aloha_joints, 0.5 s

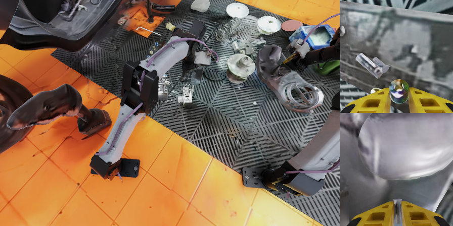R joints -24 148 131 -57 -27 -75, 541 -470 38, 41 31 -86, 78 -60 16, 7. L joints -30 156 143 -52 -2 62, 534 5 23, 39 -19 -90, -92 -1 -39, 17. Camera 75 68 565, 30 5 -95, 7 -100 -3
[-0.527, 2.715, 2.492, -0.903, -0.033, 1.077, 0.18, -0.421, 2.590, 2.291, -0.987, -0.467, -1.310, 0.07]

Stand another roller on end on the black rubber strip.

[-0.536, 2.716, 2.498, -0.907, -0.026, 1.064, 0.00, -0.421, 2.597, 2.295, -0.990, -0.467, -1.311, 0.00]
